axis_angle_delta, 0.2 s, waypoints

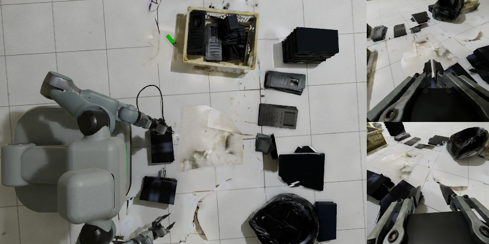R 276 -325 214, 70 34 -63, 46 -89 3, 52. L 289 147 230, 73 -32 -60, -42 -91 -2, 6. Camera 299 240 2021, 3 -2 -100, 100 -1 3

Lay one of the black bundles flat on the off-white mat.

right position: -0.9 0.0 -0.8; rotation: -0.24 0.25 0.94 4.7; gripper: 5.0
left position: -0.6 -2.2 -0.7; rotation: 0.25 0.07 -0.97 6.4; gripper: 0.0
